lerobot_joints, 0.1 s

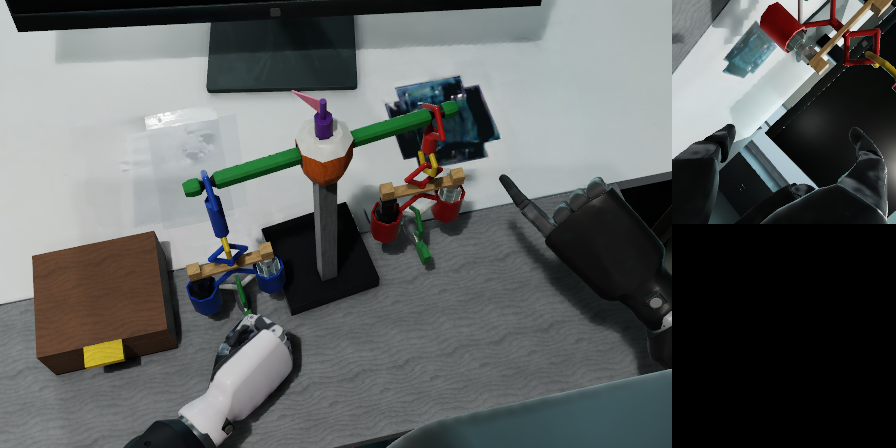R joints -15 -47 22 -28 -81 4 1, 441 -204 208, 89 11 -43, 24 70 67, 85, tips 3 68 175, 4 173 181, -7 91 119, -27 92 121, -46 95 119. L joints -27 41 -54 -8 125 -2 5, 441 116 31, 87 6 -48, 8 -100 1, 7, tips 14 109 162, 16 144 168, 22 103 108, 41 105 108, 58 110 104. Camera 107 80 868, 47 -10 -88, -20 -98 0
{"right_j1.pos": -15.3, "right_j2.pos": -47.3, "right_j3.pos": 21.5, "right_j4.pos": -28.2, "right_j5.pos": -81.0, "right_j6.pos": 3.9, "right_j7.pos": 0.8, "right_grip.pos": 89, "right_thumb_x.pos": 2.5, "right_thumb_y.pos": 68.1, "right_thumb_z.pos": 175.0, "right_index_x.pos": 4.3, "right_index_y.pos": 173.4, "right_index_z.pos": 181.0, "right_middle_x.pos": -7.4, "right_middle_y.pos": 90.9, "right_middle_z.pos": 119.3, "right_ring_x.pos": -27.5, "right_ring_y.pos": 92.1, "right_ring_z.pos": 121.2, "right_little_x.pos": -45.8, "right_little_y.pos": 95.0, "right_little_z.pos": 119.3, "left_j1.pos": -26.9, "left_j2.pos": 40.6, "left_j3.pos": -53.8, "left_j4.pos": -7.8, "left_j5.pos": 124.9, "left_j6.pos": -1.8, "left_j7.pos": 4.9, "left_grip.pos": 7, "left_thumb_x.pos": 13.6, "left_thumb_y.pos": 109.4, "left_thumb_z.pos": 162.0, "left_index_x.pos": 15.8, "left_index_y.pos": 143.6, "left_index_z.pos": 167.9, "left_middle_x.pos": 21.7, "left_middle_y.pos": 102.7, "left_middle_z.pos": 107.9, "left_ring_x.pos": 41.2, "left_ring_y.pos": 105.1, "left_ring_z.pos": 108.2, "left_little_x.pos": 57.9, "left_little_y.pos": 109.7, "left_little_z.pos": 104.5}

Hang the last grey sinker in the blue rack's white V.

{"right_j1.pos": -15.3, "right_j2.pos": -47.3, "right_j3.pos": 21.5, "right_j4.pos": -28.2, "right_j5.pos": -81.0, "right_j6.pos": 3.9, "right_j7.pos": 0.8, "right_grip.pos": 94, "right_thumb_x.pos": 2.5, "right_thumb_y.pos": 68.5, "right_thumb_z.pos": 175.0, "right_index_x.pos": 4.3, "right_index_y.pos": 172.8, "right_index_z.pos": 181.3, "right_middle_x.pos": -7.4, "right_middle_y.pos": 90.9, "right_middle_z.pos": 119.2, "right_ring_x.pos": -27.5, "right_ring_y.pos": 92.1, "right_ring_z.pos": 121.2, "right_little_x.pos": -45.8, "right_little_y.pos": 95.0, "right_little_z.pos": 119.3, "left_j1.pos": -26.7, "left_j2.pos": 40.4, "left_j3.pos": -53.8, "left_j4.pos": -7.1, "left_j5.pos": 125.1, "left_j6.pos": -1.2, "left_j7.pos": 5.5, "left_grip.pos": 0, "left_thumb_x.pos": 13.6, "left_thumb_y.pos": 109.2, "left_thumb_z.pos": 162.1, "left_index_x.pos": 15.8, "left_index_y.pos": 143.6, "left_index_z.pos": 167.9, "left_middle_x.pos": 21.7, "left_middle_y.pos": 102.7, "left_middle_z.pos": 107.9, "left_ring_x.pos": 41.2, "left_ring_y.pos": 105.1, "left_ring_z.pos": 108.2, "left_little_x.pos": 57.9, "left_little_y.pos": 109.7, "left_little_z.pos": 104.5}
